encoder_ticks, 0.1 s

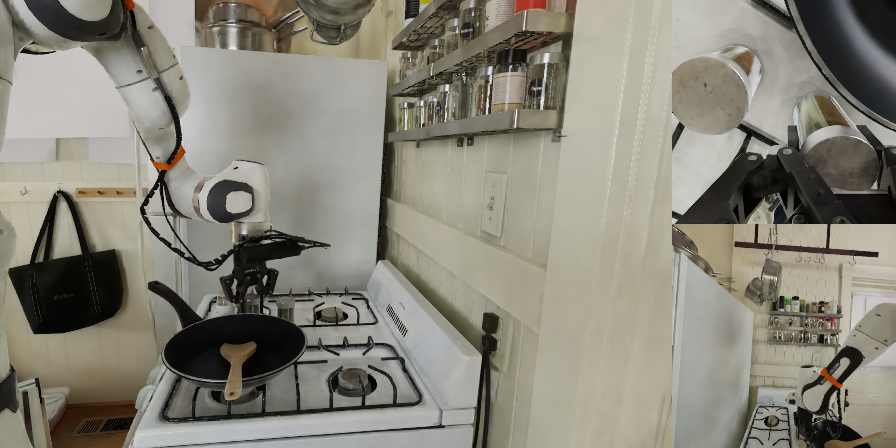R joints 19 12 -3 -137 2 148 -76, 487 136 68, 0 0 -100, -100 1 0, 44. Camera 76 -650 438, 64 75 -18, 77 -64 3
2265,2185,2011,495,2072,3737,1183,44

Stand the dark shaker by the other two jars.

2268,2209,2010,512,2073,3743,1196,5
